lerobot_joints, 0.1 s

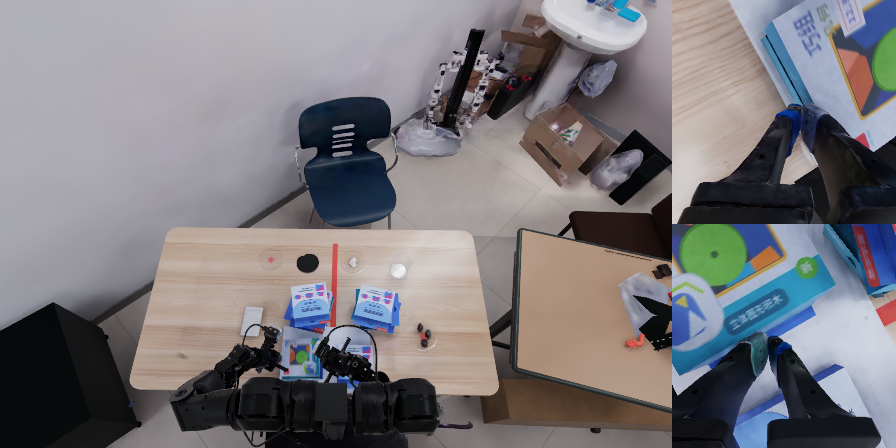R joints 1 19 -53 85 6 8 -32, 183 51 45, 31 54 -78, 88 -47 2, 0. L joints -3 -61 50 90 -62 -10 30, 179 190 48, 19 -39 -90, -47 -84 27, 0. Camera -87 3 1370, 50 1 -86, 1 -100 0
{"right_j1.pos": 1.5, "right_j2.pos": 18.9, "right_j3.pos": -53.1, "right_j4.pos": 85.3, "right_j5.pos": 6.2, "right_j6.pos": 8.2, "right_j7.pos": -31.8, "right_grip.pos": 0, "left_j1.pos": -2.7, "left_j2.pos": -60.6, "left_j3.pos": 49.5, "left_j4.pos": 90.5, "left_j5.pos": -61.7, "left_j6.pos": -9.9, "left_j7.pos": 29.6, "left_grip.pos": 0}

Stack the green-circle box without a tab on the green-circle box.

{"right_j1.pos": 1.3, "right_j2.pos": 18.1, "right_j3.pos": -53.5, "right_j4.pos": 86.2, "right_j5.pos": 6.5, "right_j6.pos": 8.7, "right_j7.pos": -30.3, "right_grip.pos": 0, "left_j1.pos": -2.6, "left_j2.pos": -59.9, "left_j3.pos": 49.5, "left_j4.pos": 91.2, "left_j5.pos": -62.3, "left_j6.pos": -11.1, "left_j7.pos": 28.7, "left_grip.pos": 0}
